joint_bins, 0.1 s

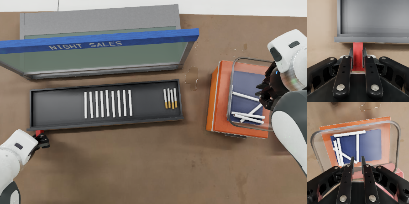R joints 4 3 7 -101 -1 105 -61, 573 -290 256, 0 0 -100, 96 -28 0, 19. L joints 0 -14 -6 -163 2 169 -10, 449 401 44, 34 3 -94, 9 -100 0, 18. Camera 446 18 877, 15 -2 -99, 0 -100 2

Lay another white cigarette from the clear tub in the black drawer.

128 128 128 127 128 129 128 55 128 128 128 128 128 128 128 0
